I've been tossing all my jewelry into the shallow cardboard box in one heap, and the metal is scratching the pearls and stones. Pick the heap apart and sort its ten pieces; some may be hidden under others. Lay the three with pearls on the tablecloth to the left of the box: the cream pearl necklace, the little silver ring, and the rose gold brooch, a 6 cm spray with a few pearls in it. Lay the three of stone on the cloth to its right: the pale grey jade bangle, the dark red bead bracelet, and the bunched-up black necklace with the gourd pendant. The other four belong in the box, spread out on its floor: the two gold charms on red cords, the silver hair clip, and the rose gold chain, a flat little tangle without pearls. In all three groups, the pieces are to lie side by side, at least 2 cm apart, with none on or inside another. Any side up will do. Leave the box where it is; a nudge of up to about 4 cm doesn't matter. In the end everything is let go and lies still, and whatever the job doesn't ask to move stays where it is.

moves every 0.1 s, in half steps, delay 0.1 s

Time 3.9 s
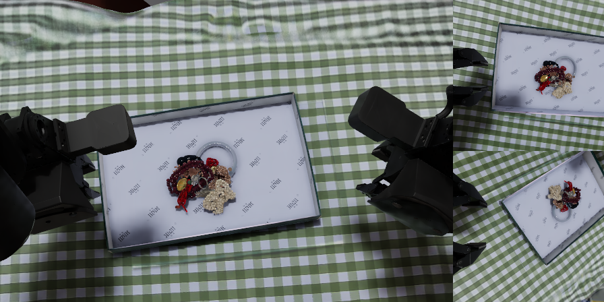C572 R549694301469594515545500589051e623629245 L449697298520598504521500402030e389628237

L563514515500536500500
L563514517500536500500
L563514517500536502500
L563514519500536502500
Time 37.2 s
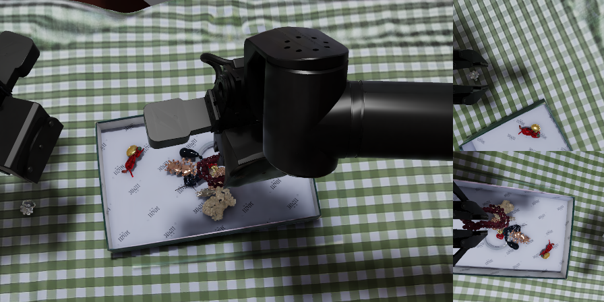C572 R498697308480598495475500597015e579619283 L420705308501600503594500466027e391613250

R569508484
R567506484
R567506486502500498490
R567506486 Le496486500
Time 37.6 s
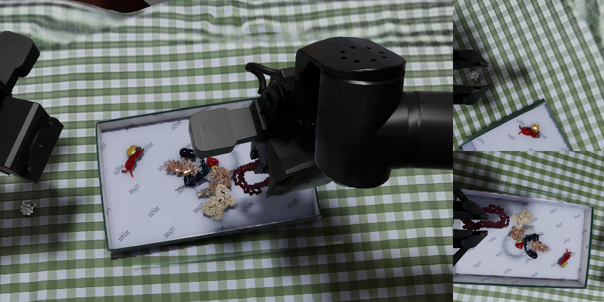C572 R511697305481598495475500597015e592617279 L420705308501600503594500466027e391613250

R569504486500500496490 Le496484500
R569504488
R567504486
R569506486502500498490
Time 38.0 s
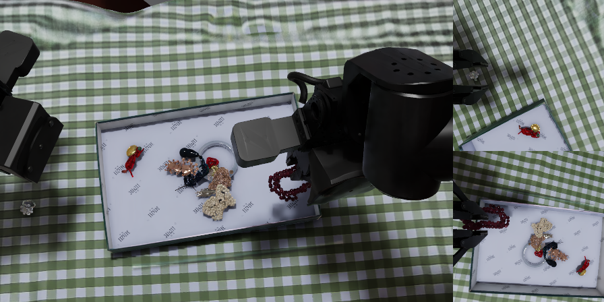C572 R525698303483598495475500597015e603615274 L421705308501600503594500466027e391612251

R571506486
R569504484
R569504486500500498490 L524502503504516498507
R569504486 L548504503506532498507
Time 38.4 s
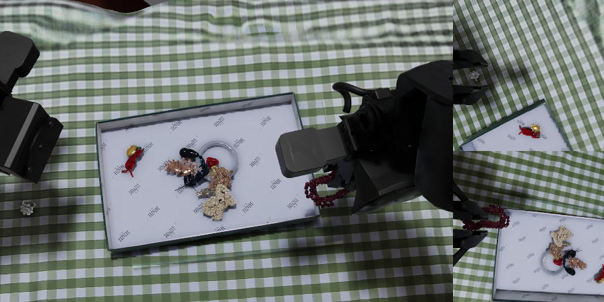C572 R538699301483599497475499597015e613612267 L421705308501600504594500465028e391612251

R569506486500500496490e543494453 L564502502508540498506
R569508484e541496452 L564502502506540496500
R555530483500500496490 L562502503506538496500
R547548485500500492490 L562502505506540496500
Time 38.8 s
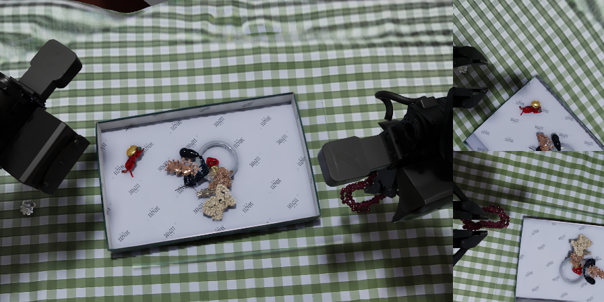C572 R551700299486599497474499597015e621610259 L432706309505600507581500442034e392612253

R527564488499500490490 L562502503506540496500
R512570493501502488490 L560502503506540496500
R502570496501500490490 L562504501504540496500
R500566498499500490490 L562504501504540496500
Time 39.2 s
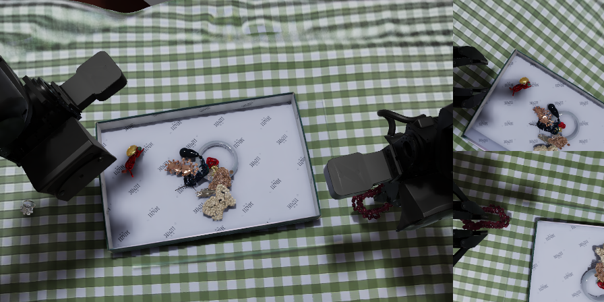C572 R556711298492600499475499597015e620614259 L444706310511599509562500422034e395611256

R500558502499500490490 L562504501504538494500
R498550506502500492490 L558504501504538494500
R500540504 L556504501502538496500
R502532502500500496490 L556504501502538500500
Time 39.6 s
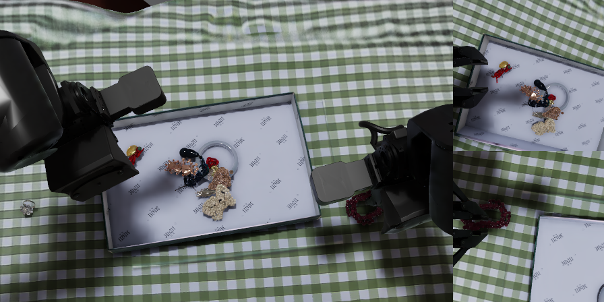C572 R556721300498600500475499597015e615619263 L456707311517598508539500408034e399610260

R500520500 L550502503500534500500
R498512498 L544502502500530500500
R500506496500500498514 L530504504502522500500
R500504496500500500514 L526504501500518500500
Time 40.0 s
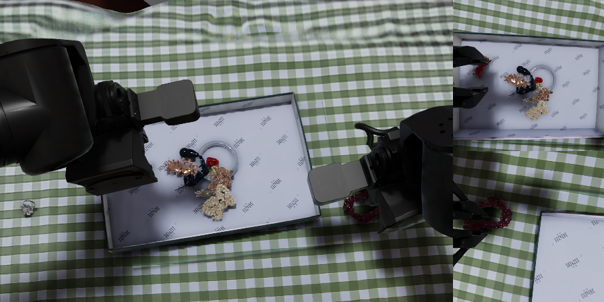C572 R556724300499600501475499597015e613620264 L465707311519598504517501401034e404608265

R498500496500500500513 L520502501500516500500
R500498496 L520500503500514500500
R500484498 L516502503500510500500
R502470500 L514502503500510500500
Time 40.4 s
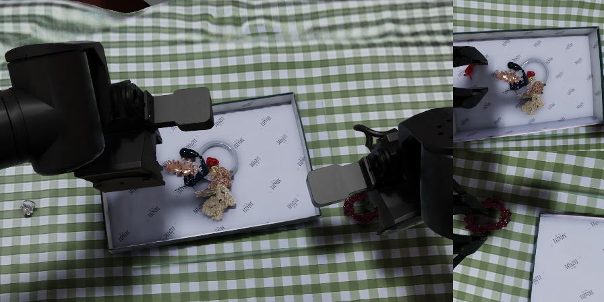C572 R556724300499600501475499597028e613620264 L470708311520598502507500400034e406607267

R500454502 L510502501500508500500
R500448502 L508500502500506500500
R500458504 L506500502
R500466502498500508500 L506500502502504500500
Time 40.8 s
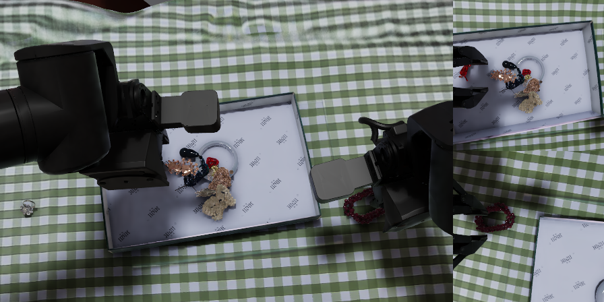C572 R556716299499600500475500597028e616617263 L472708311521598501502500400034e408607268

R500470500495500516500e528490470 L506502502502506500500
R502472504495500516500e528492468 L506502500
R502486502499502510500 L504500500
R502490500498502508500 L504500502500502502500
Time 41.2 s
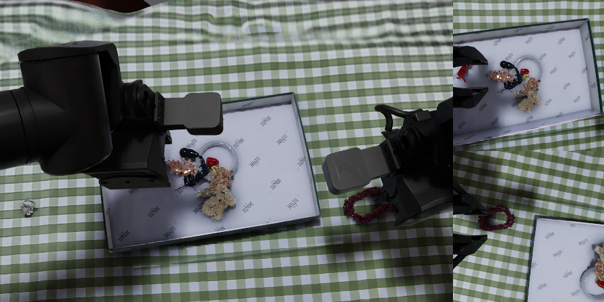C572 R556710300490600498474500597028e620614259 L473708311521598501499501400034e408607268

R500490498496500508500 L504500502
R502488500496500508500 L504500502500504500500e502508500
R502488500498500506500 Le500508498
R504488502498502506500 L502502500
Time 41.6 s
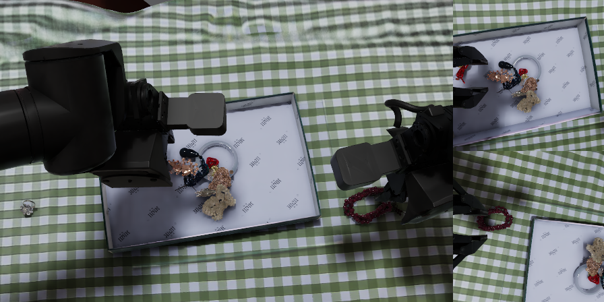C572 R556708299485599496474500597028e622613256 L474708312520598500497501400034e409608269

R500488500498502508500
R502490502498500506500
R502496502
hold
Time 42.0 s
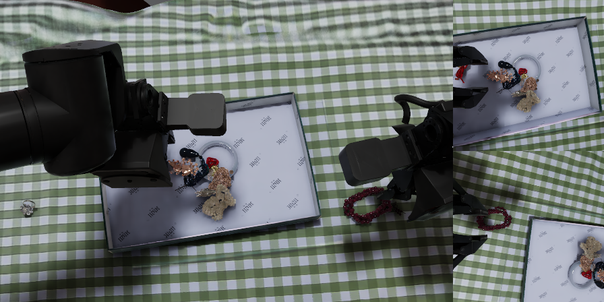C572 R556706300480598495474500597028e624612255 L474708311521598500497501400034e409608269

hold
hold
L502522500499502510500
L504546500499502520500
L504554496499502522500
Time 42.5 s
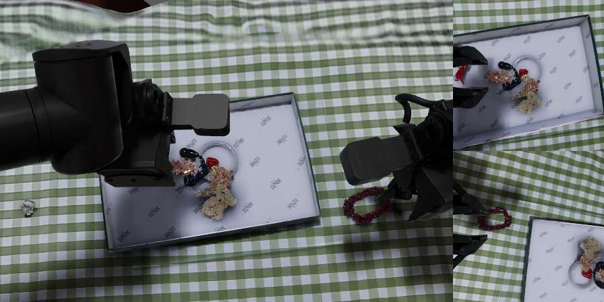C572 R556706300480598495474500597028e624612255 L474711312516599500497501400034e412609270

L496548498499500520500
L494536500499500516500
L496530500501500512500
L496526500500500508500
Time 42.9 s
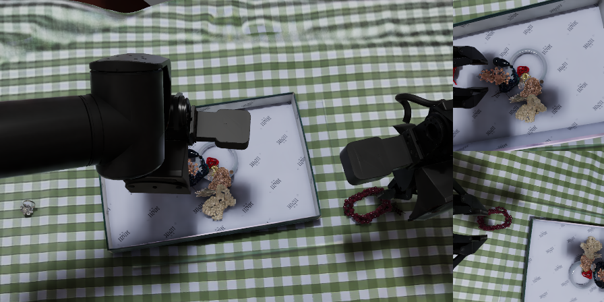C572 R556706300480598495474500597028e624612255 L475719312504600500496500400034e421613274

L496522498500500506500
L496516500
L496512500
L498512500
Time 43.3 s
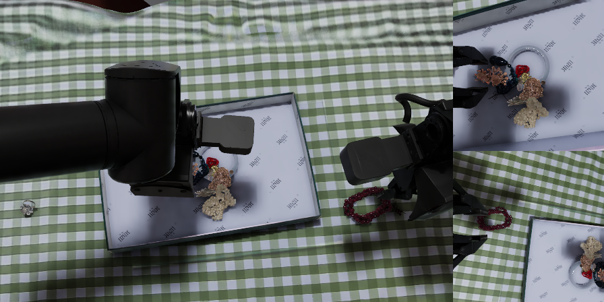C572 R556706300480598495474500597028e624612255 L474723312501600500496500400034e424615275

L500514500
L500514498
L498512500
L498506500
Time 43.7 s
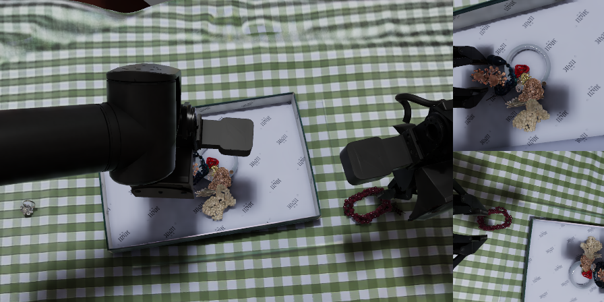C572 R556706300480598495474500597028e624612255 L474725312501600500496500400034e425617274

hold
hold
hold
L498500500500498502466
L498500498498498502466
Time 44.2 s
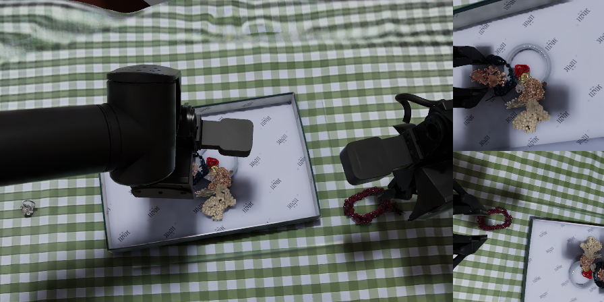C572 R556706300480598495474500597028e624612255 L474726312500600500496500400030e425617274

L500492498498498502475
L500482500500498502475
L500464502500500500475
L500450502
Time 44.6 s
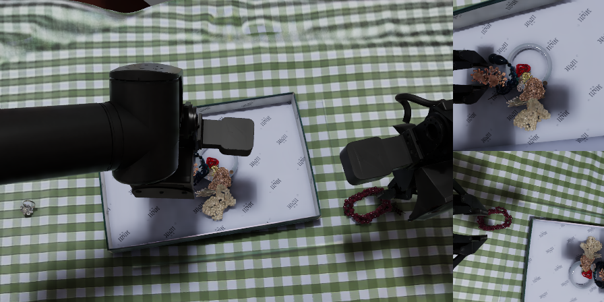C572 R556706300480598495474500597028e624612255 L474724311499600499497499400026e424616274

L480438507501498488490
L466432508501498476490
L439432511501498474490
L435434512500500472490
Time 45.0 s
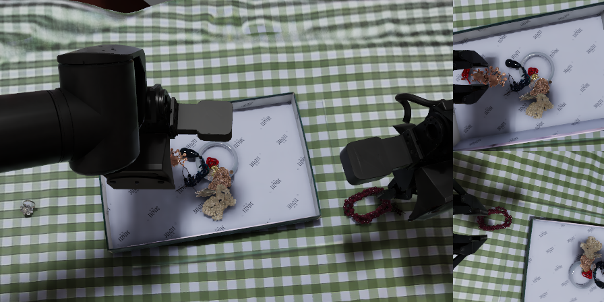C572 R556706300480598495474500597028e624612255 L469712312510599499498499400026e413609271

L456462506499500484490
L484488503
L506498498
hold
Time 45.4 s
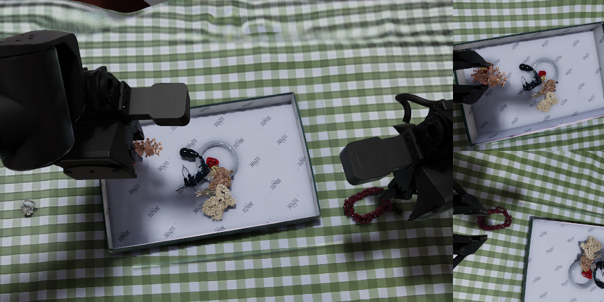C572 R556706300480598495474500597028e624612255 L462706313520598499497499400026e402604264

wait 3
L472500506
L447502511500500502490
R474502505498508508500 L425504518
R447502511497514516500 L429504516502498504490
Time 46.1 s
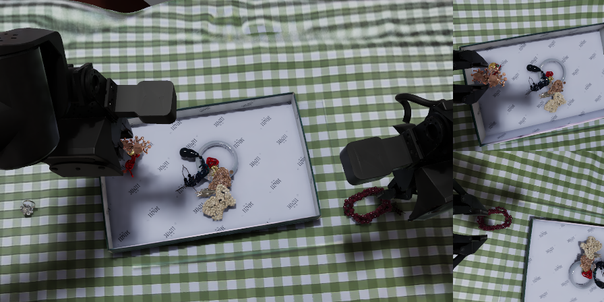C572 R555706300479598495475500597028e623612255 L456706314519598498497499400026e400604263

R433502514497514518500 L427504516
R433504516497514518500 L429504514
R433504516497516518500 L427506516500498504490
R433504516497516518500 L427506516
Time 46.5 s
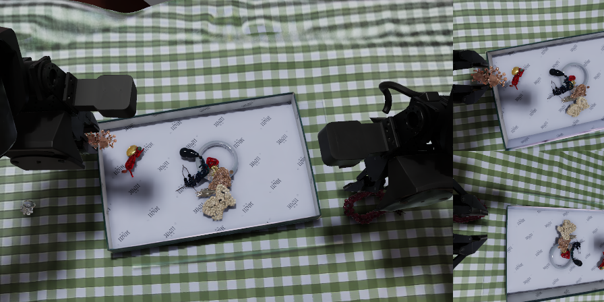C572 R542706303466594496486500599028e619616259 L442706317518598499497500400026e396603258

R433504514499514512500 L429504516e483510479
R435506514498516506500 L425504516500498504490e483512479
R431504514500516502500 L437520514500498506490
R431502514500514502500 L447534513503500510490
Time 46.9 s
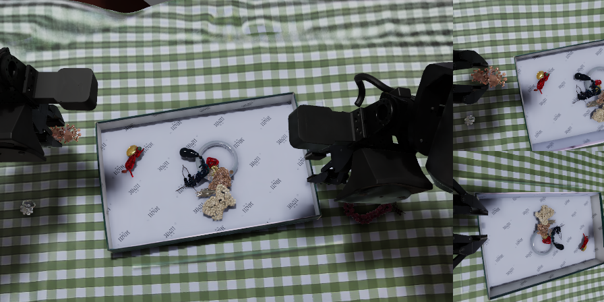C572 R529707306460592499497500600028e613622263 L429708320515599499497500400026e393604256

R429502514500514502500e449542521 L466554506501500514490
R433504516500514500500e445546517 L486566501499500516490
R431504512500514502500 L498564496499500514490
R431502512500516502500 L494556496501498512490
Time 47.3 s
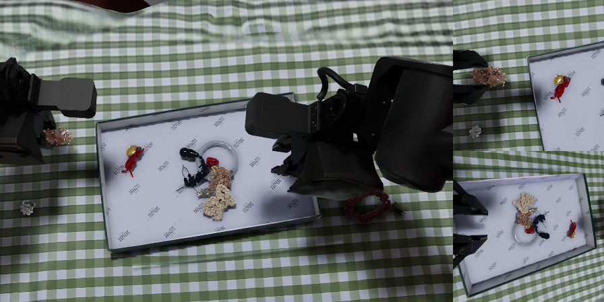C572 R516707310460592504508499600028e603629267 L424718321506600500497500400026e397608258

R441502511498514500500 L494540498500498508490
R447502511498512500500 L496530498500500506490
R459502510500510500500 L494518500
R462504506500508502500 L496512498
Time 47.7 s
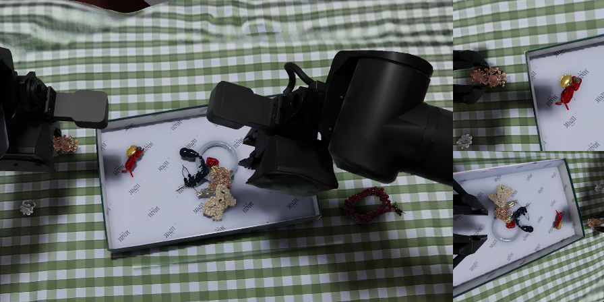C572 R505707312460592507517500599028e593634270 L423725321501600500497500400026e400612261

R470504506500506502500 L496504500500500502514
R474504503500506500500 L498500500500500502514
R480502503 L498498500500500500513
R480502501500504500500 L500496500500500500505
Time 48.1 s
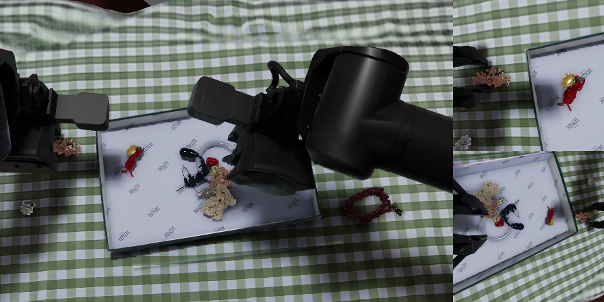C572 R499707313460591509521500598028e587637271 L423726321500600500497500400036e401613261

R486502503 L498482500
R488502503498504500500 L496468500
R490502503 L496450502
R492502502 L498446502
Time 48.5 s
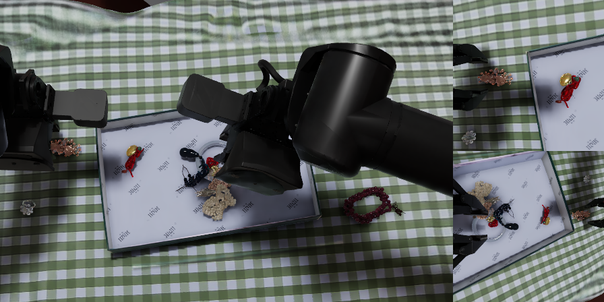C572 R496707314461591509523500597028e584638272 L423721321500600500497500400039e399611260

R494502500500502500500 L500462502e483490485
R496502500 L500470500499500490500e477496477
R496502500 L502470498499500482500
R496502500500502500500 L496468502501498482500
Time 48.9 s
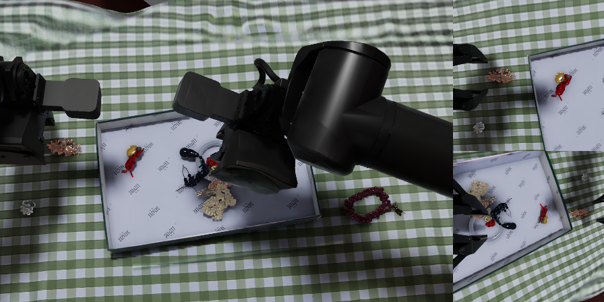C572 R495707314461591510524500597028e582638272 L423713321504600499497499400039e396607257

L498480504501498490500
R496502500 L498486502502500492500
R498504500 L500484502499500490500
R498502500e502492506 L496482502500498492500
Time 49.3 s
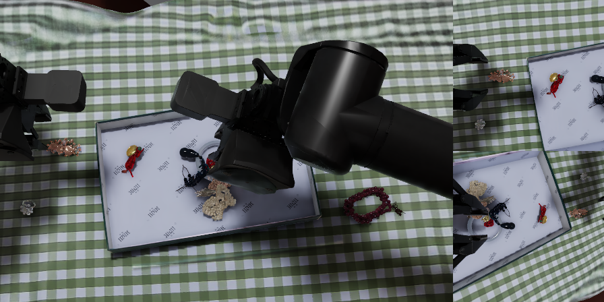C572 R494707314461591510525500597028e582639272 L424709321512599499497500400039e392606254

Re502492506 L498484504502498492500
R500500504 L498486502502500492500
R502502504 L498488500500500492500
R500502502 L496488502500500494500
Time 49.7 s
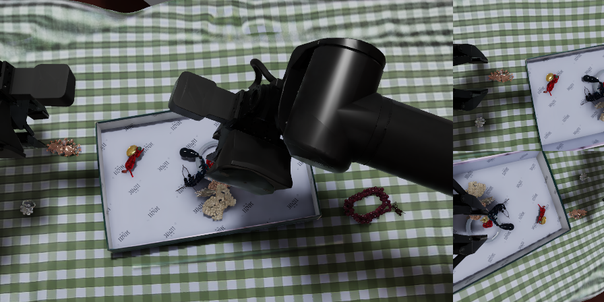C572 R493707314461591510525501597028e581638273 L424707321518598499497500400039e391605252

R498502502502502500500 L496490502
L496494502
hold
hold
